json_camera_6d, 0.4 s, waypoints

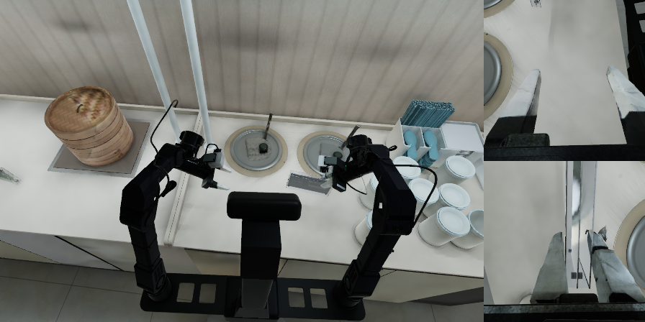R 295 76 941, -48 36 80, 25 -82 52, 22. L -47 64 894, 84 37 39, -11 83 -55, 61. Camera 1021, 0 -55 -84
{"right": {"position": [0.295, 0.076, 0.941], "rotation": [-0.839, -0.451, -0.305, 0.248, -0.815, 0.523], "gripper": 0.022}, "left": {"position": [-0.047, 0.064, 0.894], "rotation": [0.524, -0.418, -0.742, -0.110, 0.831, -0.545], "gripper": 0.061}}

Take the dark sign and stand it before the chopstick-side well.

{"right": {"position": [0.386, 0.076, 0.975], "rotation": [-0.809, -0.538, -0.237, 0.364, -0.775, 0.517], "gripper": 0.000}, "left": {"position": [-0.046, 0.064, 0.894], "rotation": [0.523, -0.417, -0.743, -0.110, 0.831, -0.545], "gripper": 0.062}}
